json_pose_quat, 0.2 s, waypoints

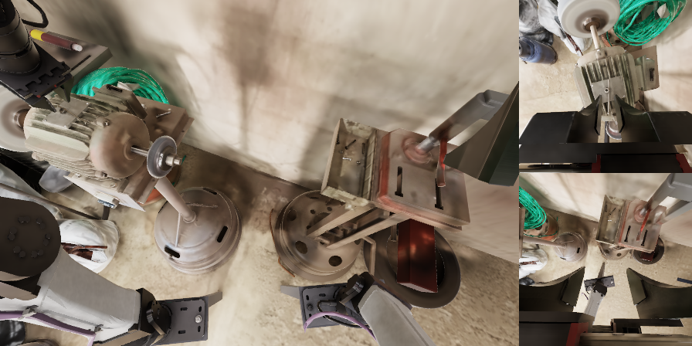R 163 -288 1355, 69 -14 -71, -20 -98 -1, 87. L 393 358 1258, 33 52 -79, 84 -55 -1, 25. Camera 60 8 1552, 46 -7 -88, -8 -100 4
{"right": {"position": [0.163, -0.288, 1.355], "rotation": [0.036, 0.920, -0.093, 0.380], "gripper": 0.087}, "left": {"position": [0.393, 0.358, 1.258], "rotation": [0.159, -0.834, -0.448, -0.282], "gripper": 0.025}}

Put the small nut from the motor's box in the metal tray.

{"right": {"rotation": [0.035, 0.920, -0.092, 0.380]}, "left": {"position": [0.396, 0.366, 1.249], "rotation": [0.171, -0.820, -0.465, -0.286], "gripper": 0.026}}
